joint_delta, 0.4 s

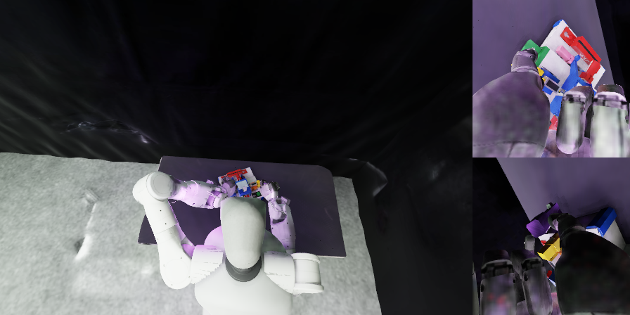R joints 6 -6 81 100 137 -8 15, 506 -140 97, 73 -12 -68, -64 -47 -61, 34, tips -41 -73 200, -37 -114 198, -18 -75 99, 1 -78 91, 19 -87 80. L joints 130 -29 -60 118 -133 14 -23, 449 112 162, 66 31 -69, 42 -91 0, 80, tips -55 52 200, -56 146 200, -17 75 101, 3 76 93, 21 82 84. Camera -86 36 1324, 53 2 -85, 8 -100 2

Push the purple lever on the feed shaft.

R556503471489450570554503t500500500i500500500 L500500500500500500500503t500500500i500499500
